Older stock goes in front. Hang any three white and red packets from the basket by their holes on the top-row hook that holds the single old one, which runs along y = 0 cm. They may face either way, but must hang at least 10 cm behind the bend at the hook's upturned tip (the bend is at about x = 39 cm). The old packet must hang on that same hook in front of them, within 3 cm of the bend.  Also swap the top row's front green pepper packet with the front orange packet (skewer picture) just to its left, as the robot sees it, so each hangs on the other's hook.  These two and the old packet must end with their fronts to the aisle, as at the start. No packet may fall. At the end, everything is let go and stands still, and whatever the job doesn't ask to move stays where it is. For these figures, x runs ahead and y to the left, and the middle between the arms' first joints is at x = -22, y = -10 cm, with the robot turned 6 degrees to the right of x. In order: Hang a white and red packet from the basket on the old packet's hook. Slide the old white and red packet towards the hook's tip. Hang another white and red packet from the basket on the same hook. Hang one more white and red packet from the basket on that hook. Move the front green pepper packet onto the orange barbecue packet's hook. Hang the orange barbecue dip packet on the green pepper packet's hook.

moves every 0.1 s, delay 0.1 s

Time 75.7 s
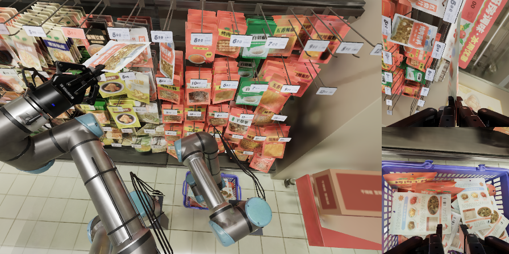C558 R535886347538592512592464488028 L442588352564500577471407524004

R536519484501492484500
R523511489500495490500
R513506493500497494500
R507503496500498497500
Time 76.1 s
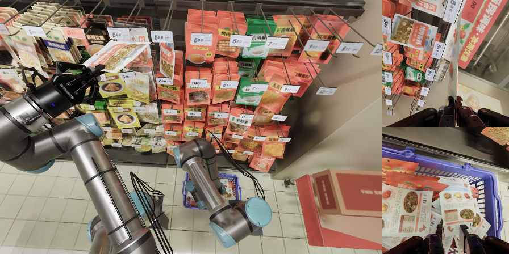C558 R543890343548586515588452493028 L442588352564500577471407524004

R503502497
R502501498
hold
hold
